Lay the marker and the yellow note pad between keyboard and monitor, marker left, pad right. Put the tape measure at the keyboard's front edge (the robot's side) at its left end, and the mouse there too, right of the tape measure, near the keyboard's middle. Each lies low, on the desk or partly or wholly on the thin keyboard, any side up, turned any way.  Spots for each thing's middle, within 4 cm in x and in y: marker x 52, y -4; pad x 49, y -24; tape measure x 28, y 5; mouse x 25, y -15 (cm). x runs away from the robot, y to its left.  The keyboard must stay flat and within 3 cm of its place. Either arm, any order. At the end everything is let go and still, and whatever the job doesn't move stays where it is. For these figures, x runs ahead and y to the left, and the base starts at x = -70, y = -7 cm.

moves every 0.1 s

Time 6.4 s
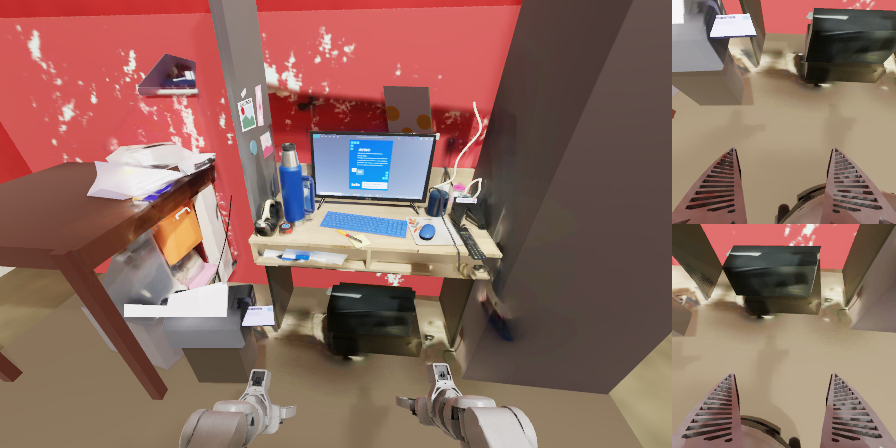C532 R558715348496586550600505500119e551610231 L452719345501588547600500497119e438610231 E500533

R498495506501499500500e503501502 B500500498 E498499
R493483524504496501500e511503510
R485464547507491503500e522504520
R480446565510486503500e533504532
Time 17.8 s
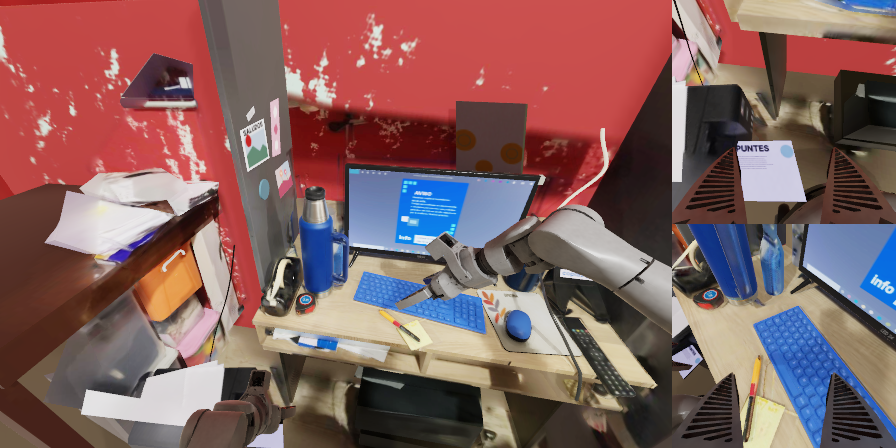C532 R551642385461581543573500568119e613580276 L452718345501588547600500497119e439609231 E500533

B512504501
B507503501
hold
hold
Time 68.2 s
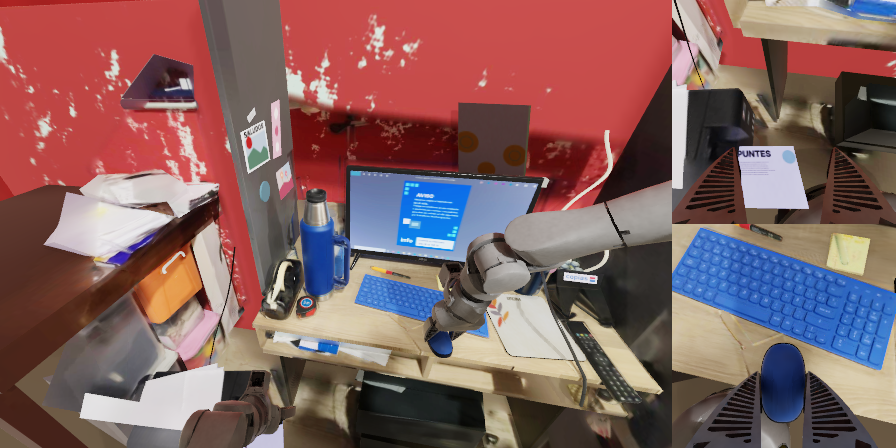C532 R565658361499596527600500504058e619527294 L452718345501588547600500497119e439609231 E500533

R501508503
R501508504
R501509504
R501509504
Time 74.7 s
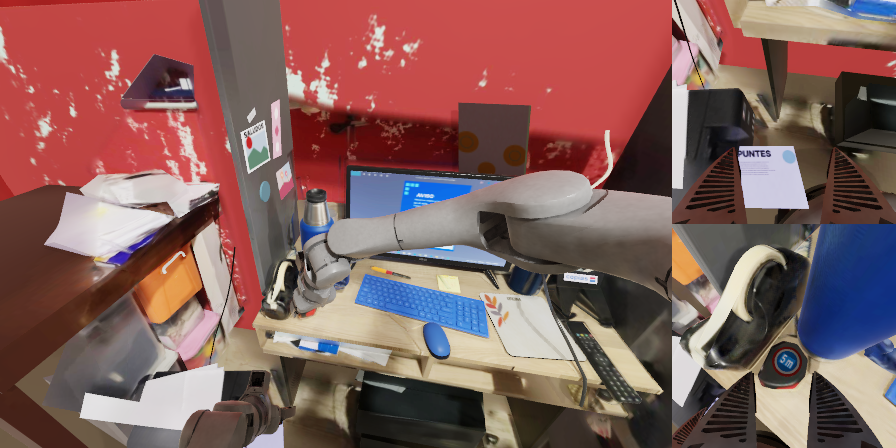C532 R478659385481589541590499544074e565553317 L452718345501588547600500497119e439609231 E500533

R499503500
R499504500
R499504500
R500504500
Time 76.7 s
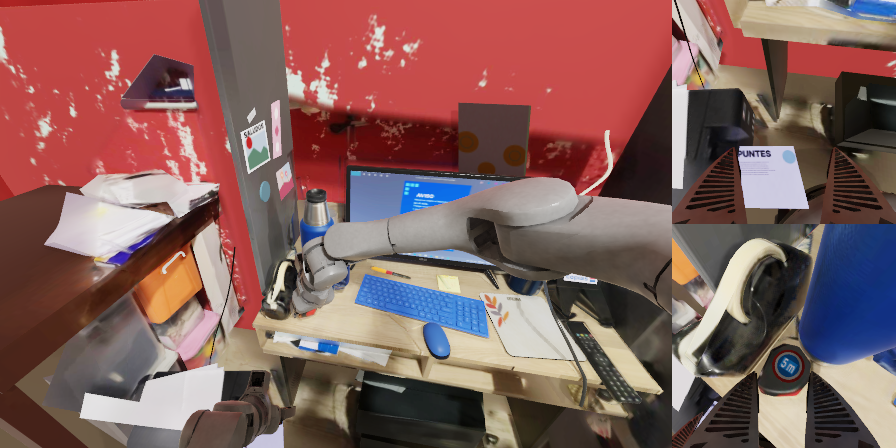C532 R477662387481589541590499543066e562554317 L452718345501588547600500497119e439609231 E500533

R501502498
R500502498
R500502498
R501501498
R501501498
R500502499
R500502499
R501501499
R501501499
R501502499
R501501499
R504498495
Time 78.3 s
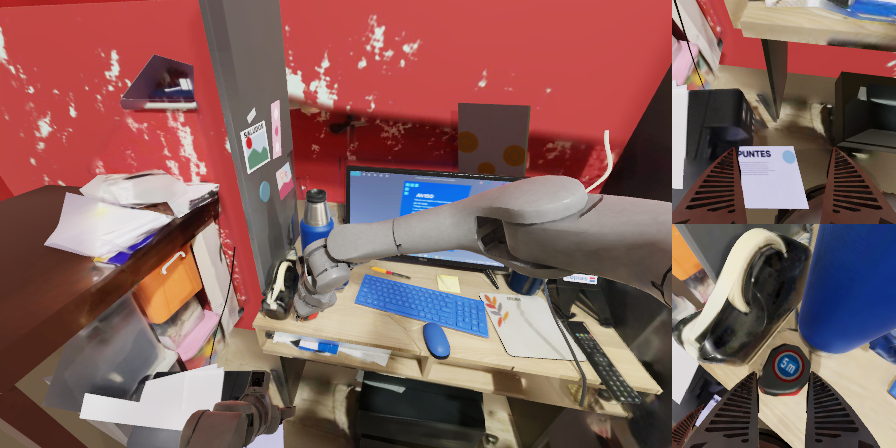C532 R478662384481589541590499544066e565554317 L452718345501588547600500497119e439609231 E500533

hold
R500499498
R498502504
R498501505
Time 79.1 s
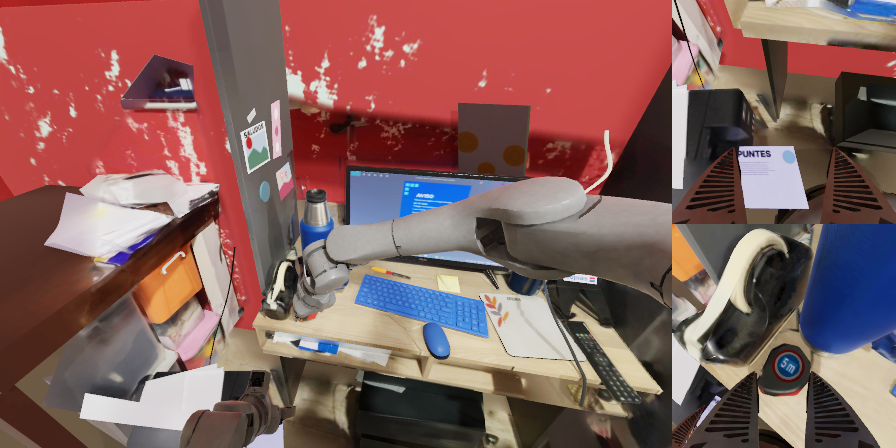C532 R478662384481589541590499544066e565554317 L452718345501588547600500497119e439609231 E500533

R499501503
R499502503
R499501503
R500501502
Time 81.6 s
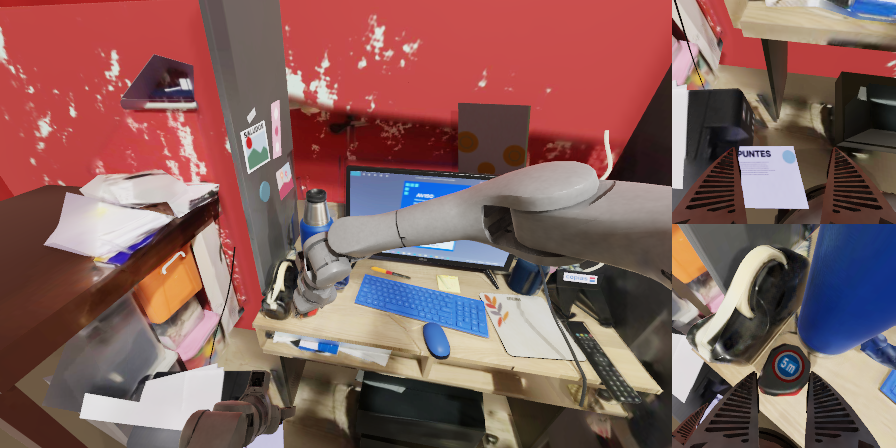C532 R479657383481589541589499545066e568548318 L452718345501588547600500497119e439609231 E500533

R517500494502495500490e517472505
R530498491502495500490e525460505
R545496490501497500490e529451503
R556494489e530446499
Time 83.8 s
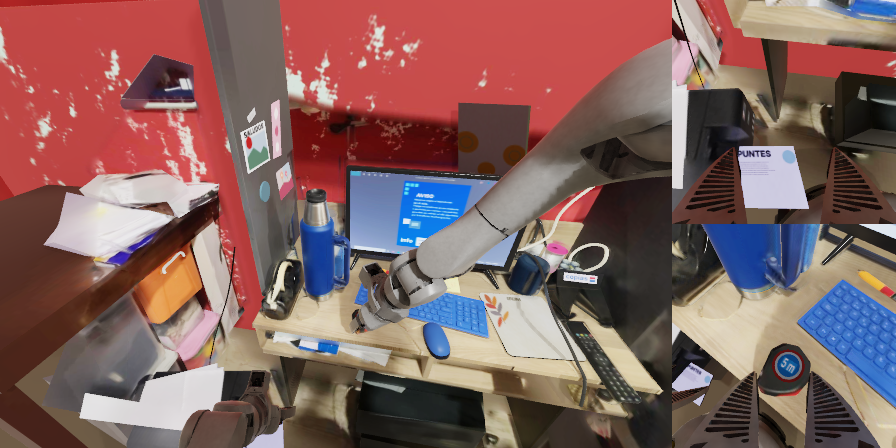C532 R517660373481590540590500544066e586518316 L452718345501588547600500497119e439609231 E500533

R498509502
R498506501500499500514
R498504500500499500513
R499502501500499500512
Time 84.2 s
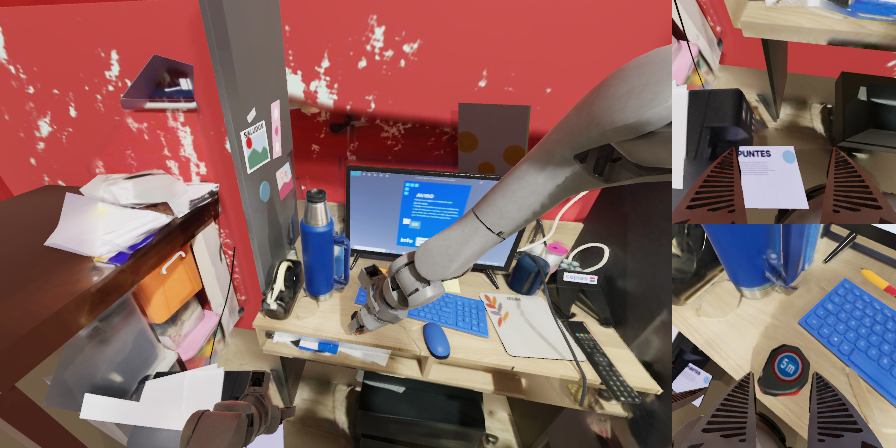C532 R517661373481590540590500544075e585519317 L452718345501588547600500497119e439609231 E500533

R499502500
R500502500
R500502499
R500502499
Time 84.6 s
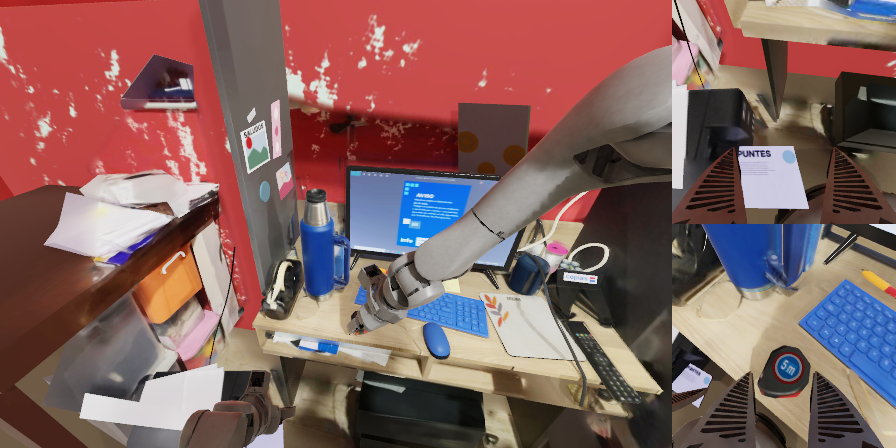C532 R517661373480589540590500544076e586519317 L452718345501588547600500497119e439609231 E500533

R501496498
R502490497
R502484498
R502482499
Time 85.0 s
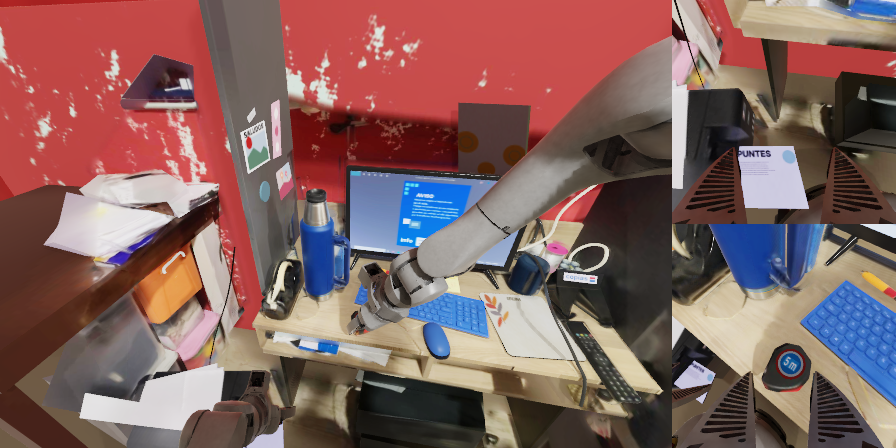C532 R517658371480590539589500545076e586516316 L452718345501588547600500497119e439609231 E500533

R503482500
R502488501
R502493501
R502496499
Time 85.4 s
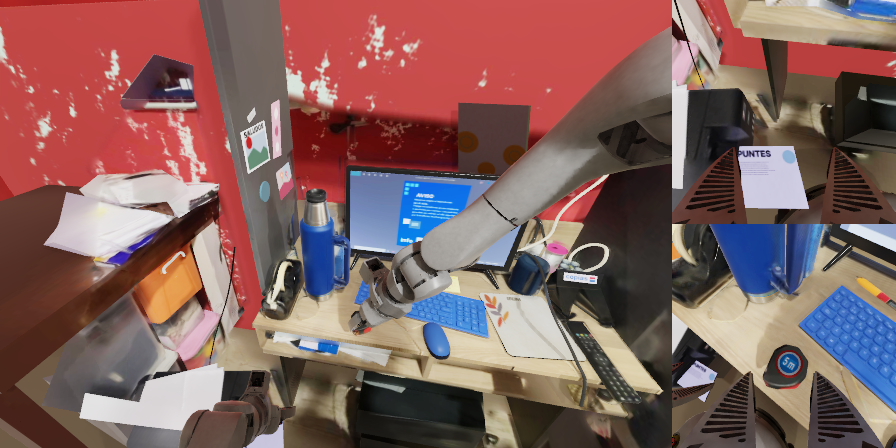C532 R517655371480590540589500545076e587514315 L452718345501588547600500497119e439609231 E500533

R502496499
R502496500
R502497501
R502497502
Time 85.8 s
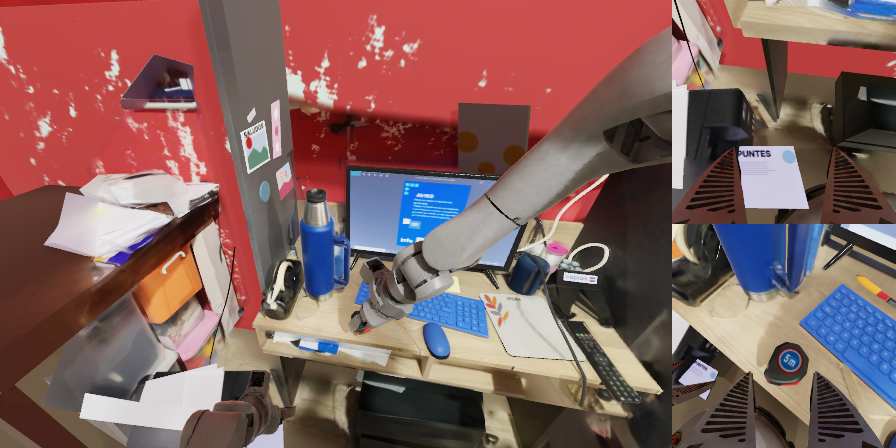C532 R517654370480590539589500545076e588513315 L452718345501588547600500497119e439609231 E500533

R502497503
R501497503
R501499502
hold
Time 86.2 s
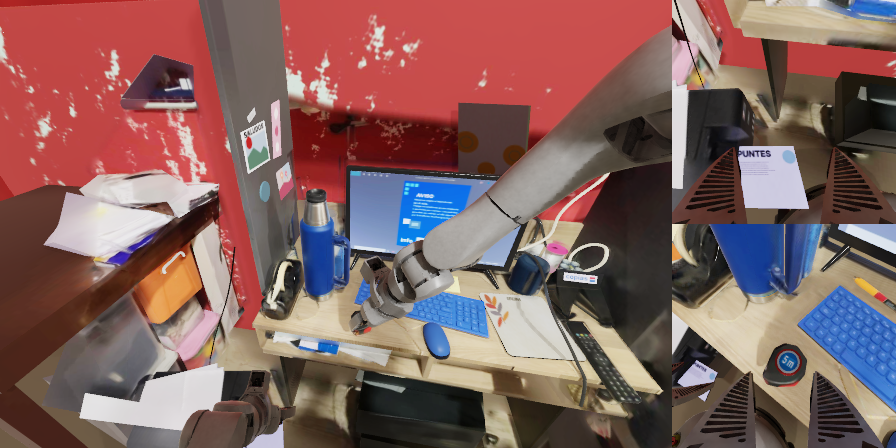C532 R518654371480590540589500545076e589512314 L452718345501588547600500497119e439609231 E500533

hold
R501489494e504491497
R503467479e513472488
R504449467e519459479
R502454472e516464480
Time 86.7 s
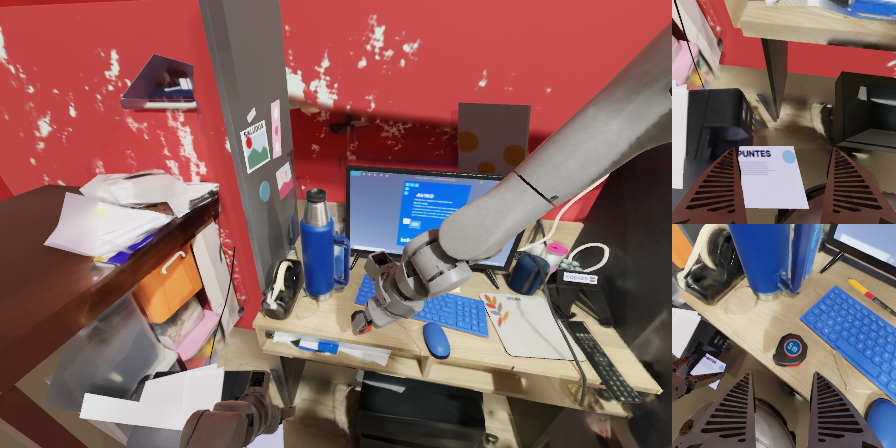C532 R519641360481590539589500545076e592503310 L452718345501588547600500497119e439609230 E500533

R500475489e508482489
R499492500
hold
hold
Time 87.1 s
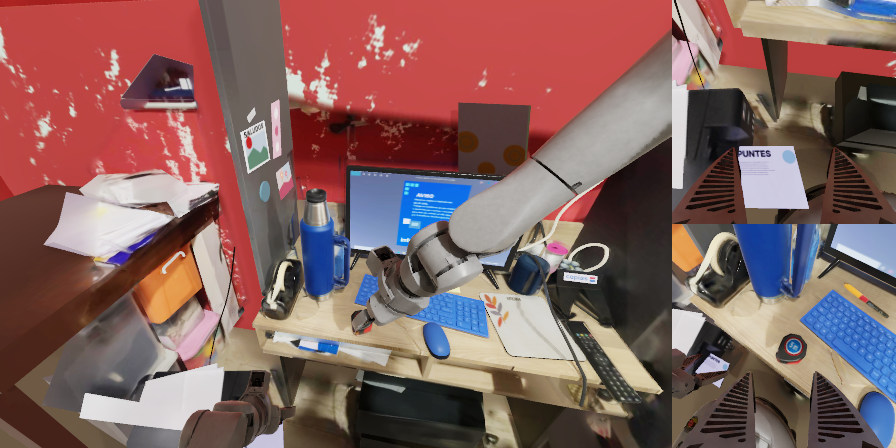C531 R521636359481590540590500543076e594498306 L453717346502588547600500495119e437608232 E500533

hold
hold
hold
hold
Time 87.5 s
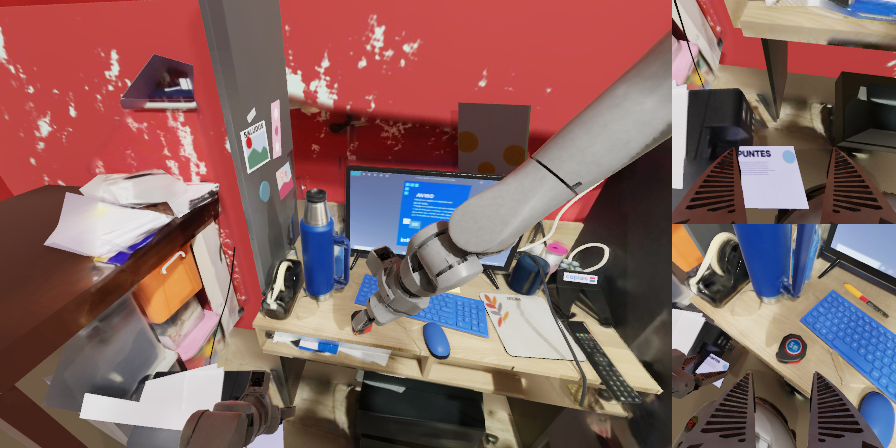C531 R521636359481590540590500543076e594498306 L453717346502588547600500495119e437608232 E500533

hold
hold
hold
hold
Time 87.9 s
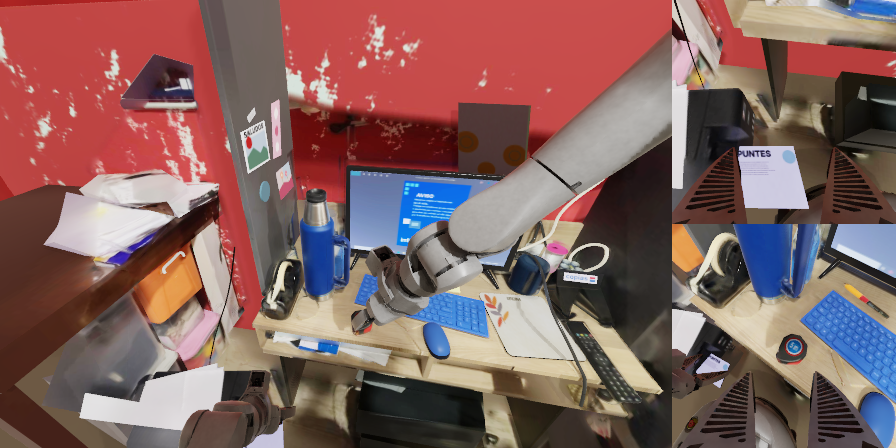C531 R520636359481590540590500543076e594498306 L453717346502588547600500495119e437608232 E500533

hold
hold
hold
hold
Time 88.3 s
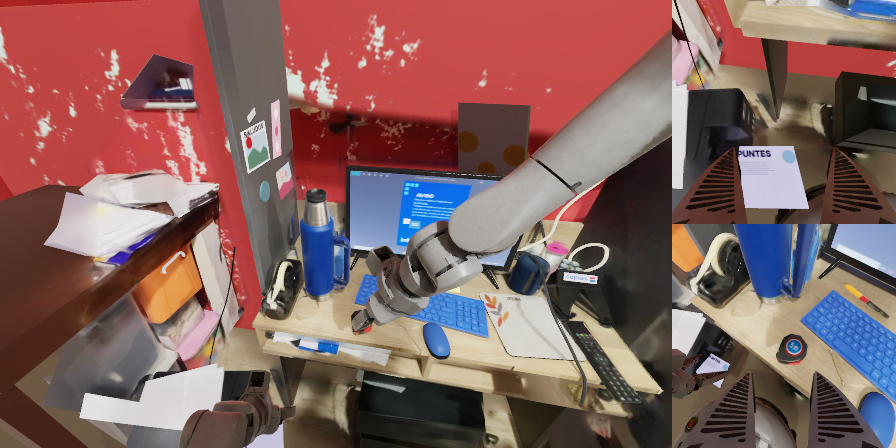C531 R520636359481590540590500543076e594498306 L453717346502588547600500495119e437608232 E500533

done
